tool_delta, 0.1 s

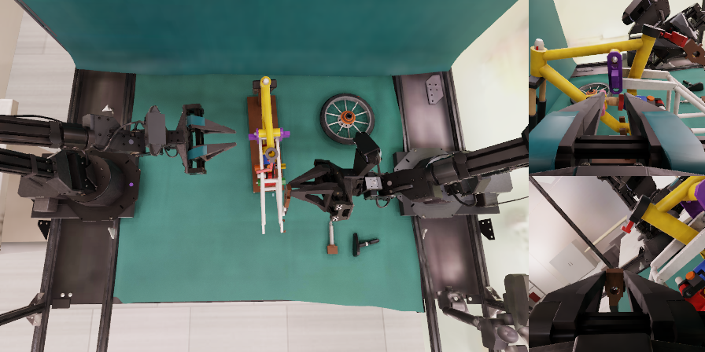R 72 556 98, -99 -12 -5, -11 63 77, 19. L -64 565 214, 100 -3 6, 6 14 -99, 21. Camera 793, 2 97 22, 100 -2 0

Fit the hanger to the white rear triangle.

R497511484502504518481 L500500500500500500501
